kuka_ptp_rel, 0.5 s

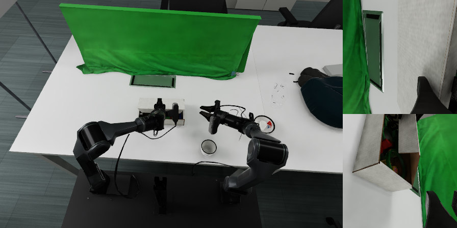R joints -9 93 -38 -85 -61 -24, 340 -158 165, 51 80 -32, 49 4 87, 22. L joints -52 102 -65 56 43 -1, 353 54 122, 71 4 -71, -71 -4 -71, 32. Camera -167 -20 934, 52 2 -85, 7 -100 2

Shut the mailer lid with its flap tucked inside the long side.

R: PTP_REL {A1 -0.52, A2 -0.20, A3 -0.08, A4 -0.53, A5 -0.32, A6 0.31}
L: PTP_REL {A1 -0.43, A2 0.51, A3 0.95, A4 -0.11, A5 -0.52, A6 -1.08}
L: GRIP(31.8)
